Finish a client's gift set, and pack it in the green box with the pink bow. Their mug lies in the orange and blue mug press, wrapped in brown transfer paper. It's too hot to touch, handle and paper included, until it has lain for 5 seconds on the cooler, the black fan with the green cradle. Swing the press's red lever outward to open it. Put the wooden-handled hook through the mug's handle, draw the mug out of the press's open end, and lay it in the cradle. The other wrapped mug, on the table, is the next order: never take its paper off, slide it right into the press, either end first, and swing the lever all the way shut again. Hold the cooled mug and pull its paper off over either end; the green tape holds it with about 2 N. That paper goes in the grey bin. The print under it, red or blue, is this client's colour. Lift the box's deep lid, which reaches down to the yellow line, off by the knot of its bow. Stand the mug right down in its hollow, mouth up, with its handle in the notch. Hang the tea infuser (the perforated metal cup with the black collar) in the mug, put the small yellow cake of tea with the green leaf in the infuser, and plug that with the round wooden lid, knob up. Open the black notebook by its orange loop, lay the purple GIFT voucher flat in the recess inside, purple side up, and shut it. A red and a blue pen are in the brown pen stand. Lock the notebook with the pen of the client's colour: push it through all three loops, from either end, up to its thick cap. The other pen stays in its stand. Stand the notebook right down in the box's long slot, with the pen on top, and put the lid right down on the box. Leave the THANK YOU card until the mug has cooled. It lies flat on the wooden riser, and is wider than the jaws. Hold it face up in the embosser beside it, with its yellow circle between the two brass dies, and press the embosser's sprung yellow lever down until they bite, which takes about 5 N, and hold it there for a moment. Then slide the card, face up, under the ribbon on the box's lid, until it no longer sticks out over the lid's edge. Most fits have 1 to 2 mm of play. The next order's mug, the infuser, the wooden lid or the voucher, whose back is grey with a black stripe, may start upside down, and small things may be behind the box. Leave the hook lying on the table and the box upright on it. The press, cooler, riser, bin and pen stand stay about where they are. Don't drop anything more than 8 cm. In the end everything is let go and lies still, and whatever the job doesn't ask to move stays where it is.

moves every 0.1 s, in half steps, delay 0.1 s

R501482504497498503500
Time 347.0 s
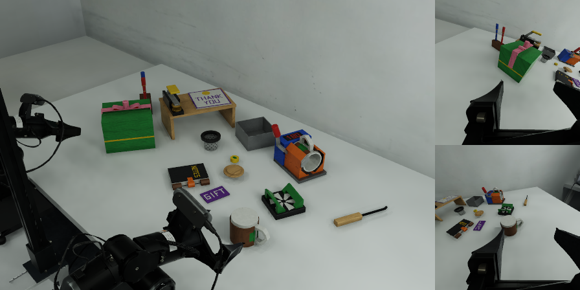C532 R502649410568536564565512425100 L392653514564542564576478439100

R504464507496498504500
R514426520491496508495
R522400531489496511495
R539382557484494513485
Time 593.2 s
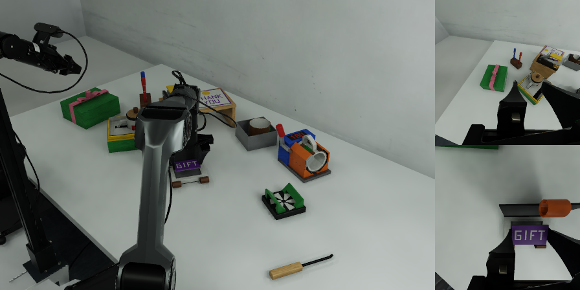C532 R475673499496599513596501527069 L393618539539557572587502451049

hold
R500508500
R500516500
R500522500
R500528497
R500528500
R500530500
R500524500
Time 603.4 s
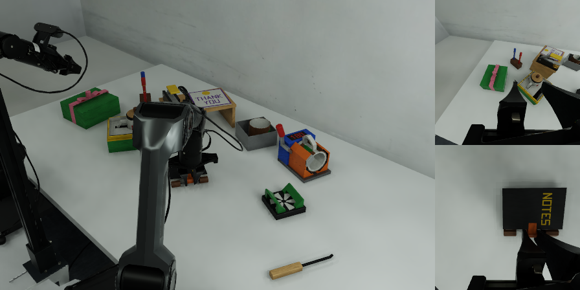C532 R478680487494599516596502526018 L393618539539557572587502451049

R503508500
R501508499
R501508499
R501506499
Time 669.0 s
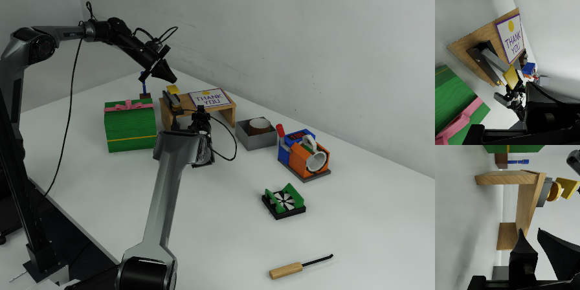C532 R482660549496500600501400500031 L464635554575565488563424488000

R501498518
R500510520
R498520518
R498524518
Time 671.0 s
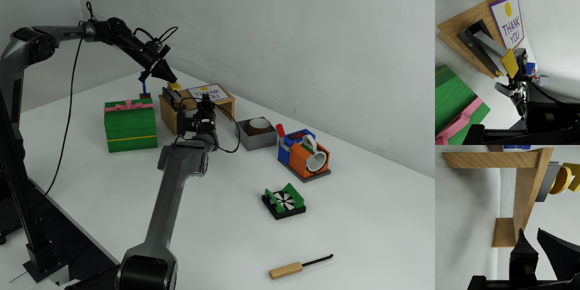C532 R485658562498498600500400498031 L464635554575565488563424488000

R476524512
R474532505494496500500
R475540503494496500500
R475546503493496499500
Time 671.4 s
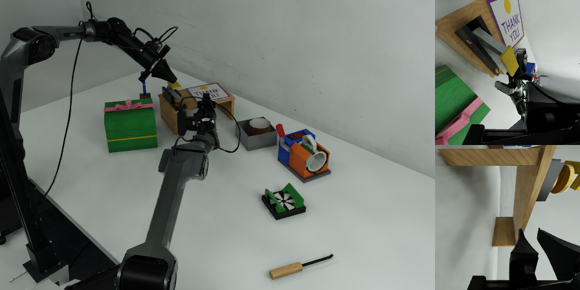C532 R486658564498498600500400498031 L464635554575565488563424488000

R473552501492496500500
R475558500492496500500
R487544498492498500500
R500532497
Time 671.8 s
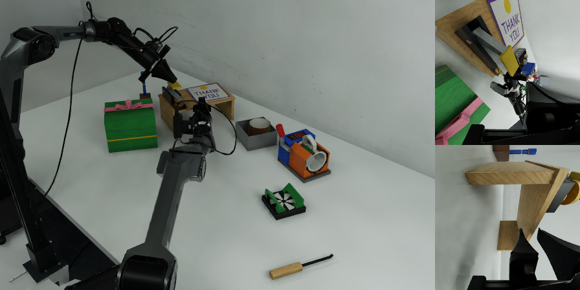C532 R482662564496500600500400500030 L464635554575564488563424488000

R504526499
R504524499
R507524496
R507522493
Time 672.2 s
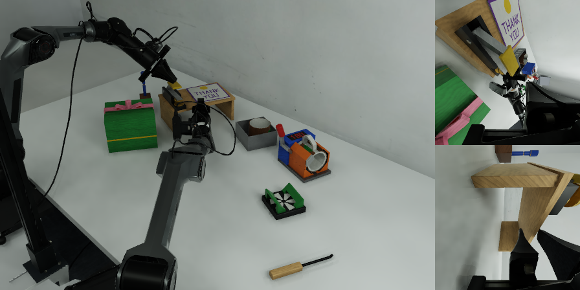C532 R481663564495501600500400501030 L464635554575564488563424488000

R507520490
R506516489
R509516489
R510516487
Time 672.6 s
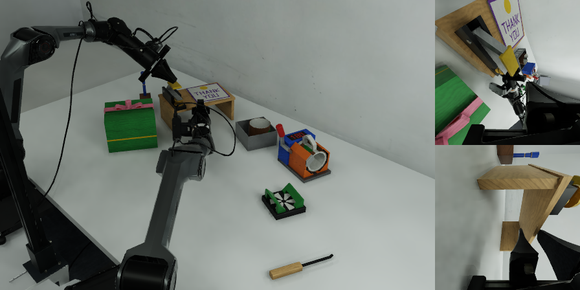C532 R481664563495502600500400502031 L464635554575564488563424488000

R511516489
R513516487
R513514487
R516514487
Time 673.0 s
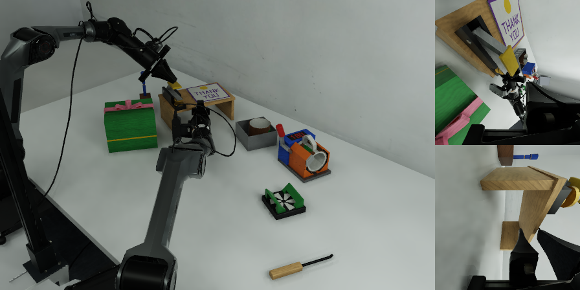C532 R481664562494502600500400502031 L464635554575564488563424488000

R516514487
R516512487
R516512487
R517512486
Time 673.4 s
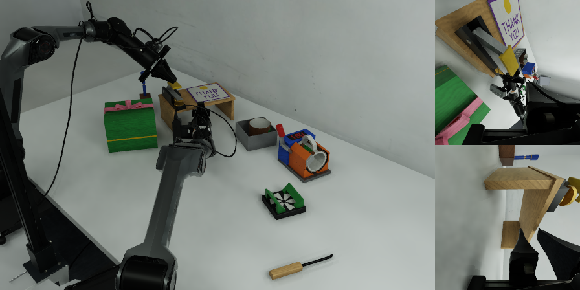C532 R481664560494503600500400502031 L464635554575564488563424488000

R517512486
R517512486
R516512485
R516512485
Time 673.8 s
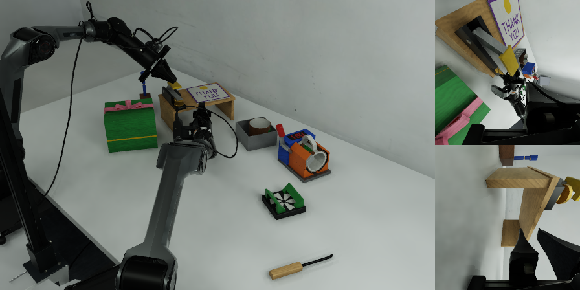C532 R482664558494502600500400502031 L464635554575564488563424488000

R516510485
R517510486
R519510485
R517512483
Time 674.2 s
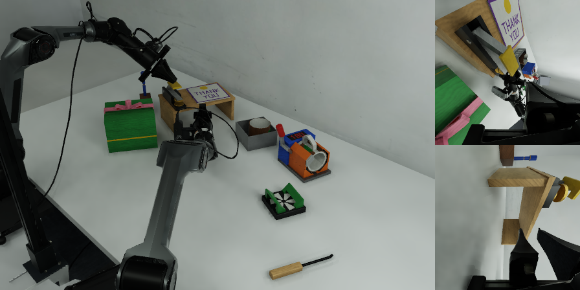C532 R483664557494503600500400503031 L464635554575564488563424488000

R517510483
R516510485
R517510483
R517510483
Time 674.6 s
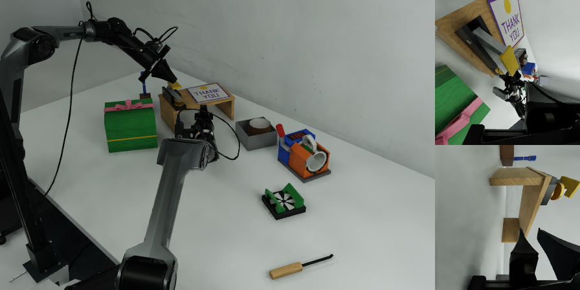C532 R483664555494503600500400503031 L464635554575564488563424488000

R517510483
R517510483
R517510483
R519510482
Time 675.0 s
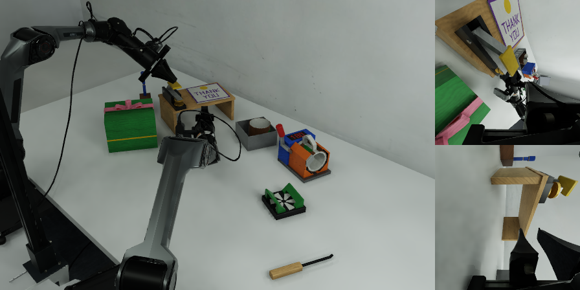C532 R484664553494503600500400503031 L464635554575564488563424488000

R517510486
R513510490
R511510494
R511510494
